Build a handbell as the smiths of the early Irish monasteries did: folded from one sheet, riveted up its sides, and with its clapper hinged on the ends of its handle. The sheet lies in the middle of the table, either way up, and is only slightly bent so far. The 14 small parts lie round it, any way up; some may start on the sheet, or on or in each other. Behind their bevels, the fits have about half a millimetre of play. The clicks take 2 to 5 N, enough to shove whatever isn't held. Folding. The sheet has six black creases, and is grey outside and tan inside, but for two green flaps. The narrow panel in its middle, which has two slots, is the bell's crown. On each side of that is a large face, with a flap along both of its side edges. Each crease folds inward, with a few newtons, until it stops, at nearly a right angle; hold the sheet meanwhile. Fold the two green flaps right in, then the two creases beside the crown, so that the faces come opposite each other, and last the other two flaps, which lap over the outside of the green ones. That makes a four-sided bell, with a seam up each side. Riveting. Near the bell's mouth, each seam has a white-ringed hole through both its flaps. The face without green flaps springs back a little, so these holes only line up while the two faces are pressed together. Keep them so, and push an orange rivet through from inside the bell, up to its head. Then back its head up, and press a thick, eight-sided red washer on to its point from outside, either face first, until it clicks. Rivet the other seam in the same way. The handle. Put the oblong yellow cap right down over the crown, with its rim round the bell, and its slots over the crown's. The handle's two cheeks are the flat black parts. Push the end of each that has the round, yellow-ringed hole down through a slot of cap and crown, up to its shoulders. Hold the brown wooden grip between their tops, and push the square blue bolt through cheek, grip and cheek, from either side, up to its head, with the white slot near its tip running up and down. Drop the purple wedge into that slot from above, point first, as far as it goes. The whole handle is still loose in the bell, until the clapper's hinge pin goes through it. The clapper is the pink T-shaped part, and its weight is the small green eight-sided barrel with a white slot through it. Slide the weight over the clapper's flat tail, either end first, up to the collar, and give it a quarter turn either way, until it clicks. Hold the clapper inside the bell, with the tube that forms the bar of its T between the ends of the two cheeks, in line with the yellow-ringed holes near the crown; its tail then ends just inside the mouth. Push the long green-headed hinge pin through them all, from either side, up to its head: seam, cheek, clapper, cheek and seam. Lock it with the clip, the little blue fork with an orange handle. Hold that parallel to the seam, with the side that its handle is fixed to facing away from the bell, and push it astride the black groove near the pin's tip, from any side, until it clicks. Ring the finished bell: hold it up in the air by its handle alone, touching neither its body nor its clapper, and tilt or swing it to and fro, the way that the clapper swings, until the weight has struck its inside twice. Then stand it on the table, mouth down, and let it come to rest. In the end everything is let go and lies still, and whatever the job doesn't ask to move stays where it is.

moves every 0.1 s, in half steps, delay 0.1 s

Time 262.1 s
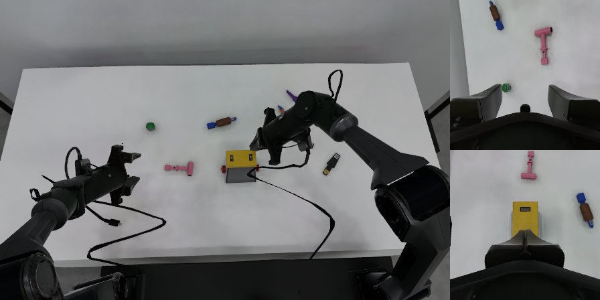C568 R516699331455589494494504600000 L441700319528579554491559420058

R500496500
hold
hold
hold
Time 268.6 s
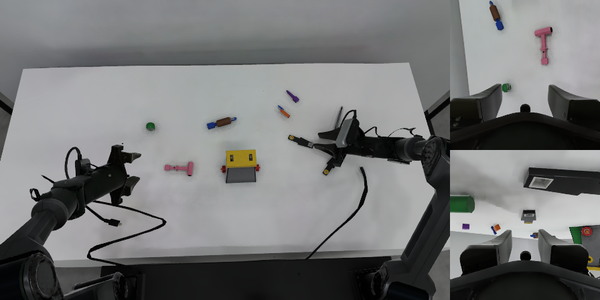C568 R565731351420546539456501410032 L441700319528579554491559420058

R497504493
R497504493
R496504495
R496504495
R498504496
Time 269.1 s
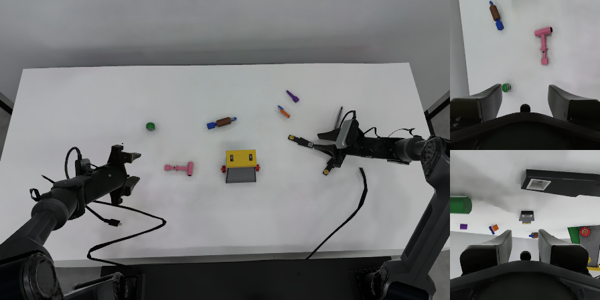C568 R565731351419545538458501409032 L441700319528579554491559420058

hold
hold
hold
hold
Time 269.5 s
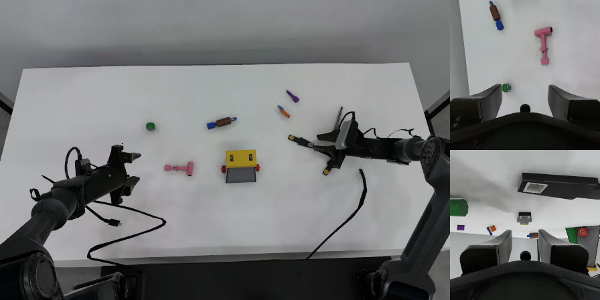C568 R565732350419545537459500409032 L441700319528579554491559420058

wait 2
R488518507
R475534513
R471538512
R472534513
R484524514
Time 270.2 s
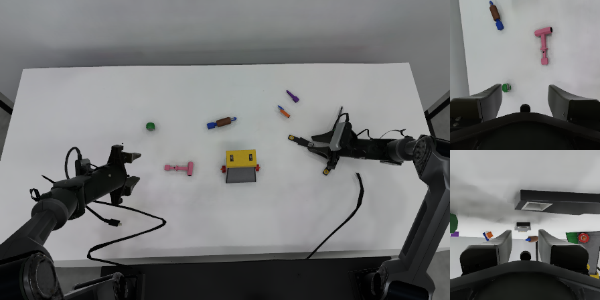C568 R561736351418544536460500408032 L441700319528579554491559420058

R491518513499506497500
R496512509499506497500
R500508507
R501506506
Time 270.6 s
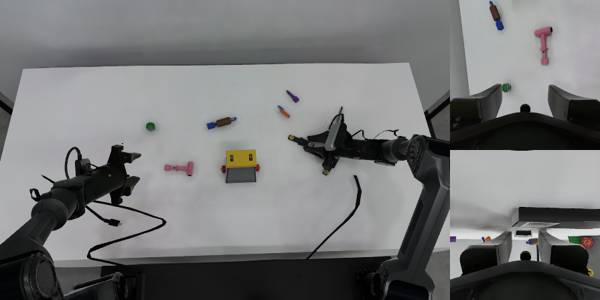C568 R559738352418543537459500409032 L441700319528579554491559420058

R502506504
R502506504498502496468
R502506504498502496468
R501504503499502497480
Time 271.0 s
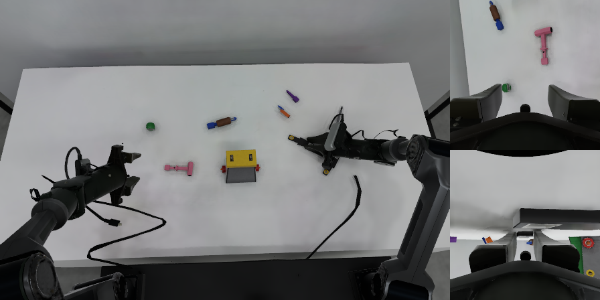C568 R559738352418544537459500409020 L441700319528579554491559420058

R502504501499502497481
R502504501499502497481
R503504499
R503504499
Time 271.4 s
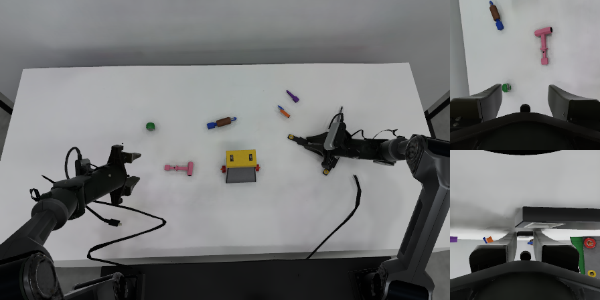C568 R559738353418544538458500409020 L441700319528579554491559420058

R503504499
R503504499
R501480498
R502458497
R502438511498506499490
R501422524499510502490
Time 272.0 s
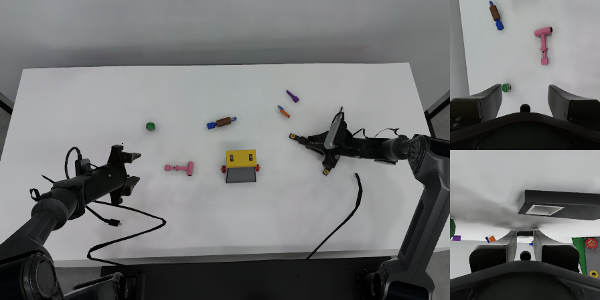C568 R560736353421547539457501410020 L441700319528579554491559420058

R503428547497524501490
R507442564496534500490
R502462549497528501490
R504466553496532502490
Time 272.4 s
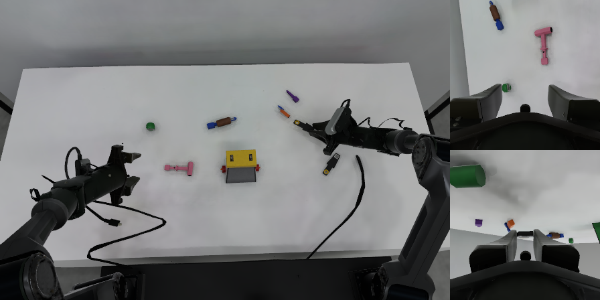C568 R562728361429551548445501417020 L441700319528579554491559420058

R509462563498536503490
R514456571496544507490
R515450576497548508490
R516446572496548509490
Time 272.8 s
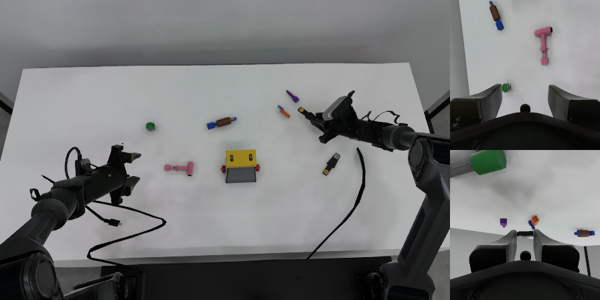C568 R565726370442555560428499431020 L441700319528579554491559420058

R514446566497548512490
R514446559496546514490
R515446555497546515490
R512446548496546517490
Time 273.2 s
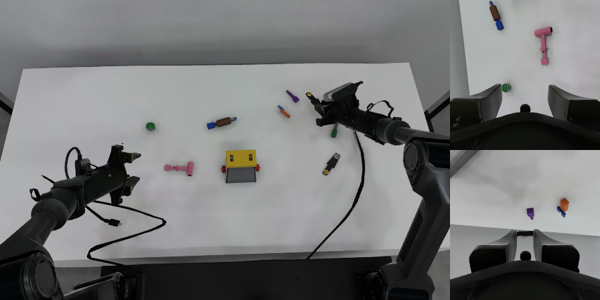C568 R569721379459557571411494454020 L441700319528579554491559420058

R510446544497546519490
R507446538496544521490
R504448534496544521490
R503448528495542523490
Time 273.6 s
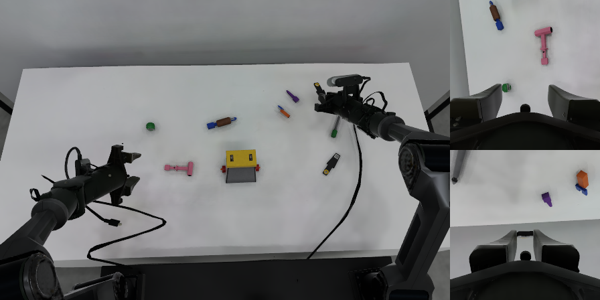C568 R572717385478561576403485484020 L441700319528579554491559420058

R499452523497542524490
R496452517495542526490
R493454515495540526490
R489456510494540527490
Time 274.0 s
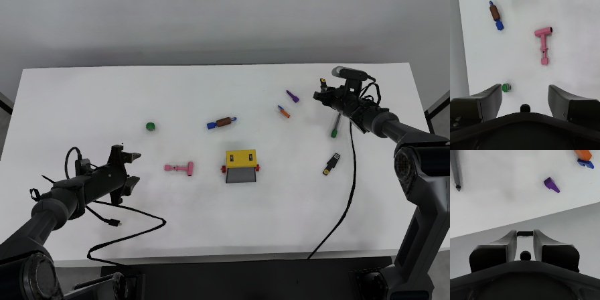C568 R573714386490564576403475507020 L441700319528579554491559420058

R486456507493538529490
R480460501492538531490
R478462498492538531490
R471462493491536530490
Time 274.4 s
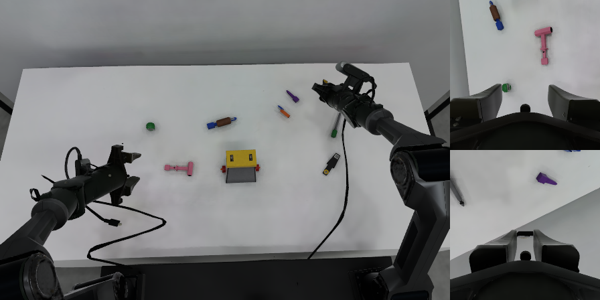C568 R572712384498570571412465532020 L441700319528579554491559420058

R469464489489536531490
R464464486489534531490
R459466483488534533490
R454466480488532533490
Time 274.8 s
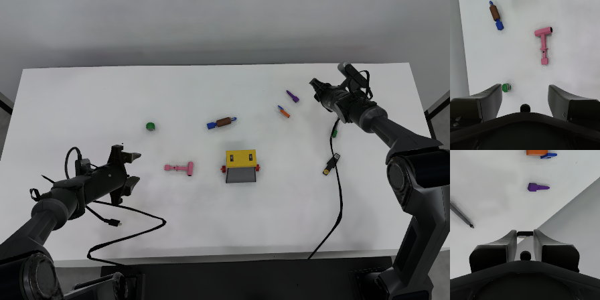C568 R568710379502579561429458557020 L441700319528579554491559420058

R449468476486530534490
R445468472486530534490
R441468469483528534490
R436466466483528534490
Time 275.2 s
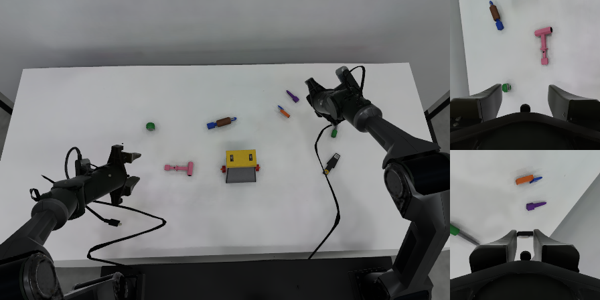C568 R561709372499586551446457572020 L441700319528579554491559420058

R433464464481526533490
R429464459479524532490
R429464459479524532490
R448468474487516525490
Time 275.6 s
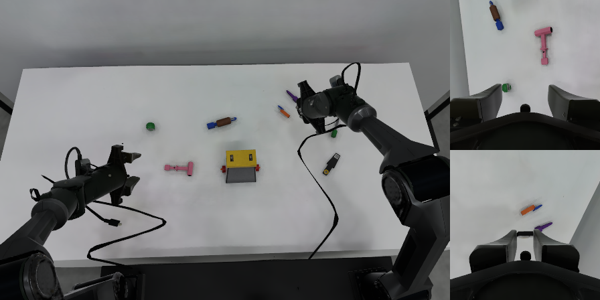C568 R550707363491592537465462586020 L441700319528579554491559420058

R448466474488516523490
R443464470487514525490
R447466475489514521490
R443464470488512523490
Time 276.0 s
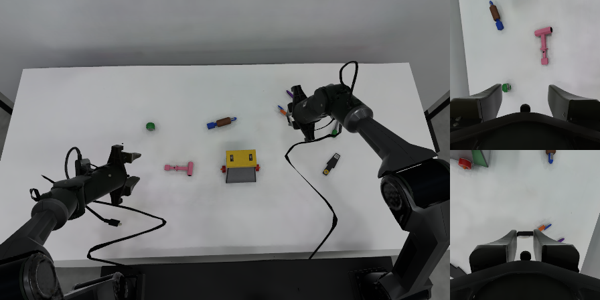C568 R542705355483595526477471593020 L441700319528579554491559420058

R442462465484512525490
R445462467485512524490
R442460465483512522490
R439458461482510521490
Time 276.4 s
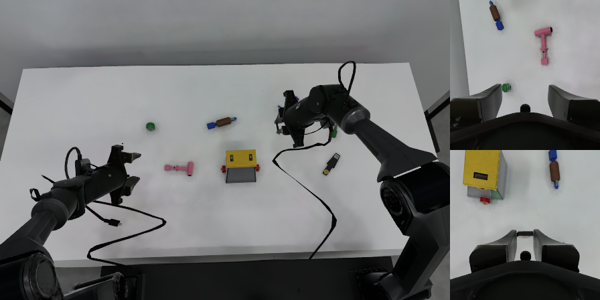C568 R533702347473595515485480597020 L441700319528579554491559420058

R443458463483510522490
R443460463484508521490
R448464466485508519490
R455466471486506517490
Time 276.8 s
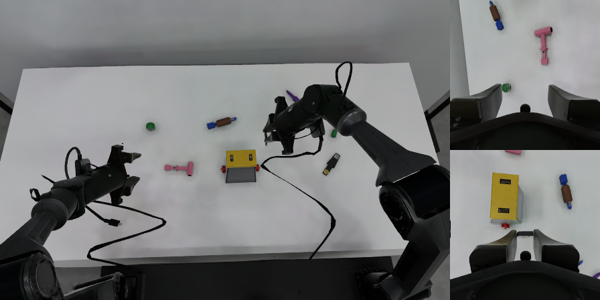C568 R524698339464593504490493599020 L441700319528579554491559420058

R462470478490506515490
R472472489495506511490
R478486498499506509490
R483496501500504507490
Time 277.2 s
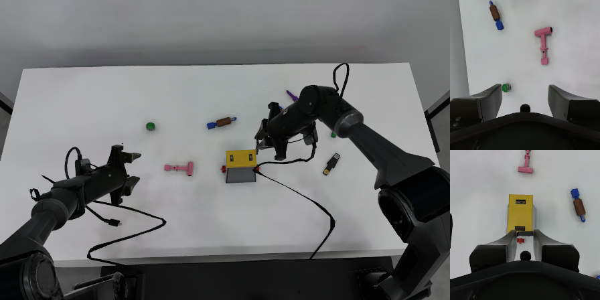C568 R519696333459591496492501600020 L441700319528579554491559420058

R486502503501504506490
R489508502501504506490
R489510502500504504490
R491512503
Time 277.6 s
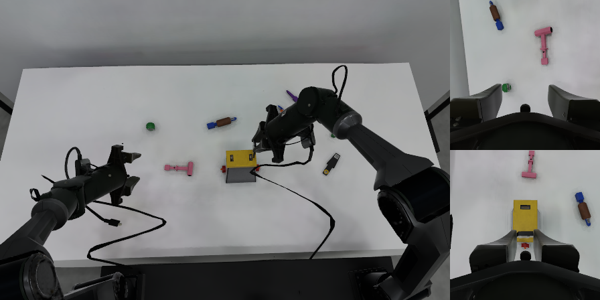C568 R517696331456590493493504600019 L441700319528579554491559420058

R490514505
R492512509
R494506513505502503490
R495502516505504503490
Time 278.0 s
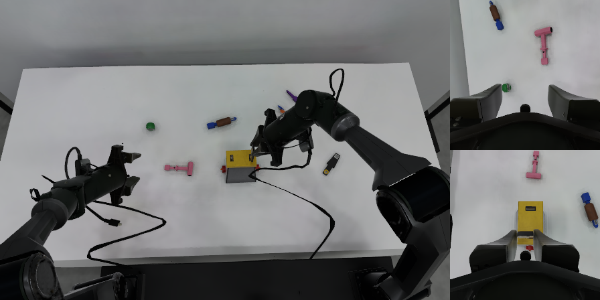C568 R516698329456589491493506600019 L441700319528579554491559420058

R496502517506504502490
R497502515506504502490
R499502516506504502490
R499502513
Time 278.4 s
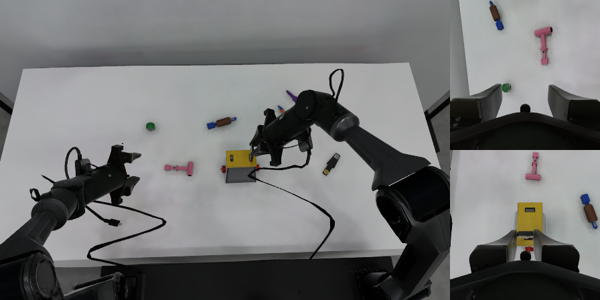C568 R516698330455589492493505600019 L441700319528579554491559420058

R499502509
R500500504
hold
hold
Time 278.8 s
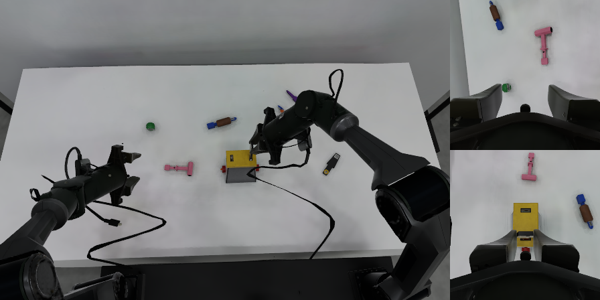C568 R515698331455589494494504600019 L441700319528579554491559420058

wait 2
R501498503502500497490
hold
R502498504
R502498504
R501496503
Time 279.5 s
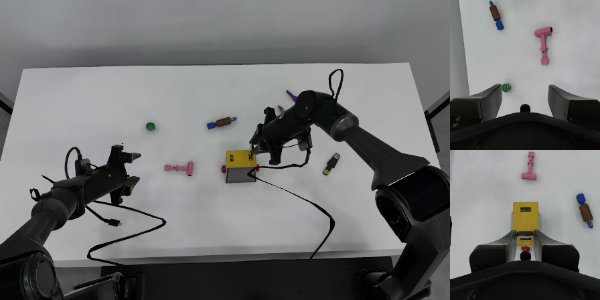C568 R516698331455589494494503600019 L441700319528579554491559420058

R501500503
R498504503
R498506503
R499508502
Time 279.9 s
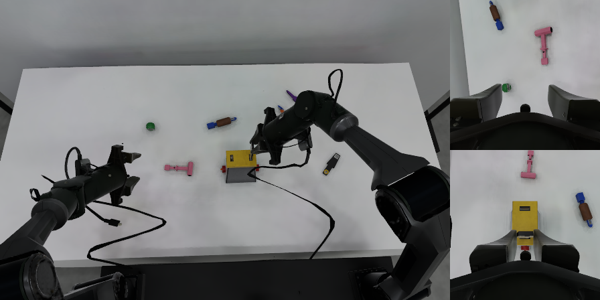C568 R516698331456590495494503600019 L441700319528579554491559420058

R500510500
R499512497
R499516497
R500520496
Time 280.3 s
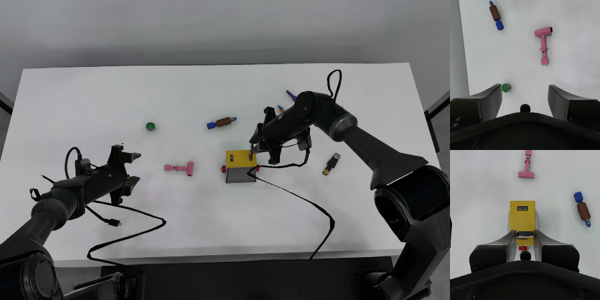C568 R516699332456590496495502600019 L441700319528579554491559420058

R499522494
R499522494
R499518494
R500512496
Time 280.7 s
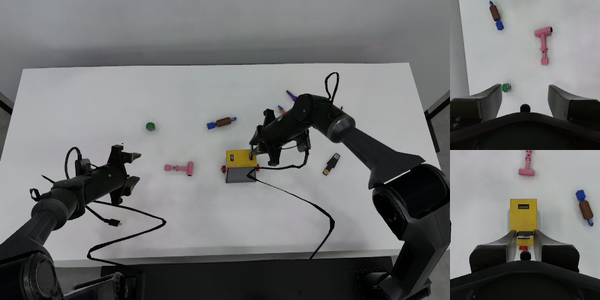C568 R516702332456590496495502600019 L441700319528579554491559420058

R499508497
R499506497
R500504496
R500504496
R499502497
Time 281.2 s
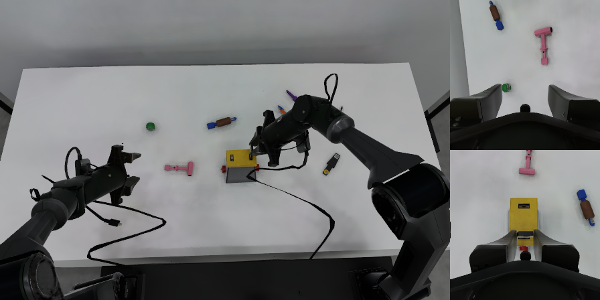C568 R516703332456590496494502600019 L441700319528579554491559420058

hold
hold
R501512498
R501524498
R501532498
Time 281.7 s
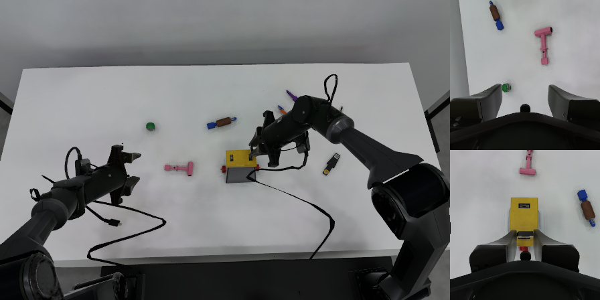C568 R516704331456590495494502600019 L441700319528579554491559420058

R500534500
R500522500500500500514
R500510500501500498510
R500500500501500498507
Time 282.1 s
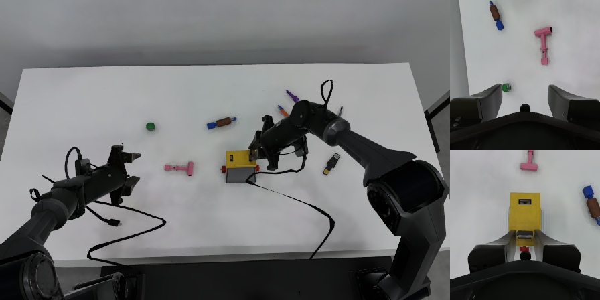C568 R516708331456590495494503600025 L441700319528579554491559420058

hold
hold
hold
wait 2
R508486503
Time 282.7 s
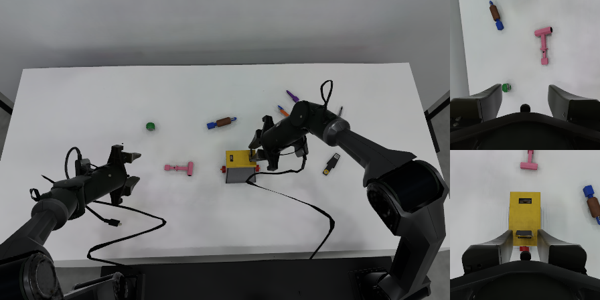C568 R516709331456590495494503600029 L441700319528579554491559420058

R516472505
R521460504
R524454503
R539480506504498493511
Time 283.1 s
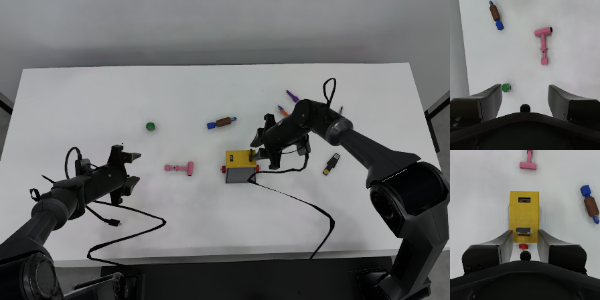C568 R517706331457590496494502600029 L441700319528579554491559420058

R552506507509494487511
R568528508511490479505
R582540510513486473500
R569534511513486475500
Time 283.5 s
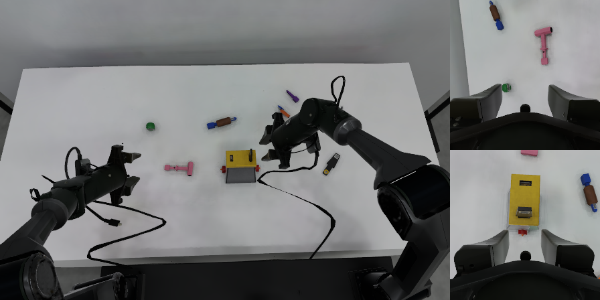C568 R525707332464593497490499600039 L441700319528579554491559420058

R572532513515484476500
R576532511515482474500
R566526509511486479500
R571526508512482477500
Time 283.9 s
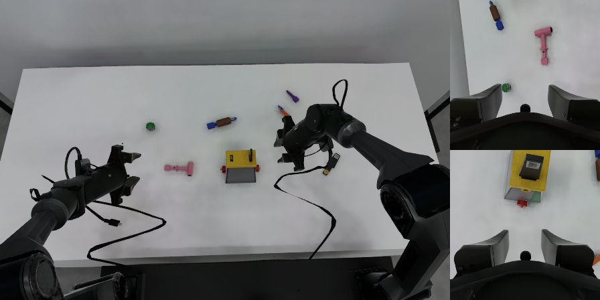C568 R536713333477597501481495598039 L441700319528579554491559420058

R578526508515478474500
R564520508511482479500
R568520508512480477500
R574522507512476474500
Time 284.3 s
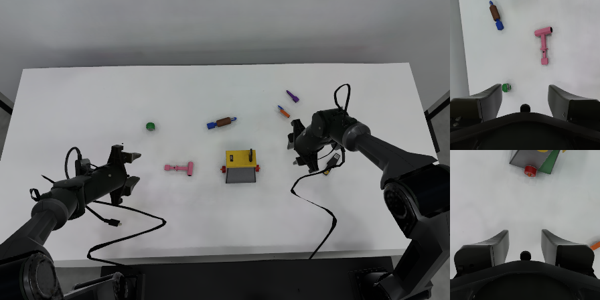C568 R548717334491599506470492595039 L441700319528579554491559420058

R585524505513470473500
R588524504512466470500
R585522505511464472500
R581520504509464470500
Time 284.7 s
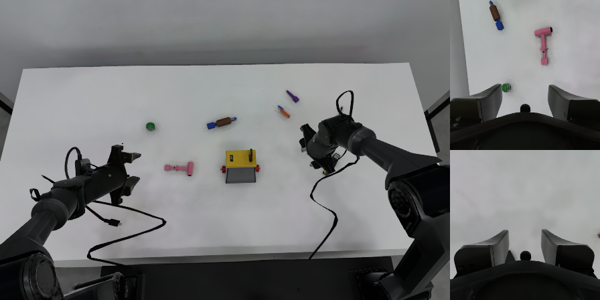C568 R559721334503599510455492589039 L441700319528579554491559420058

R577516502508462472500
R571516500507462474500
R549510501505472484500
R542510501504476486500
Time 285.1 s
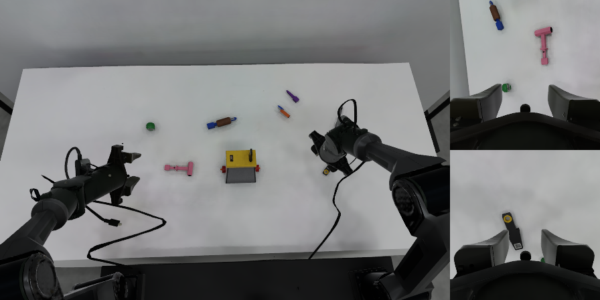C568 R571725334516597517435498576039 L441700319528579554491559420058

R538510500503476488500
R539512499501476487500
R529508500502482489500
R522512500500488493500
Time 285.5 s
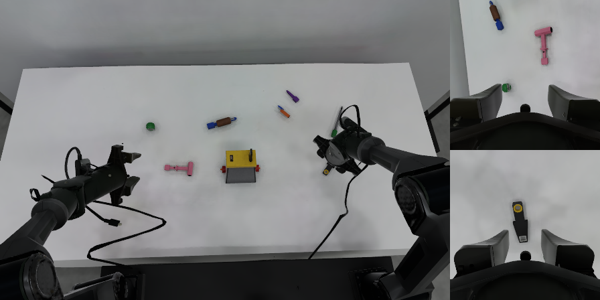C568 R576727334519596520428500569039 L441700319528579554491559420058

R516516501500492496500
R514518500499494497500
R516522498498494496500
R517522496498494496500
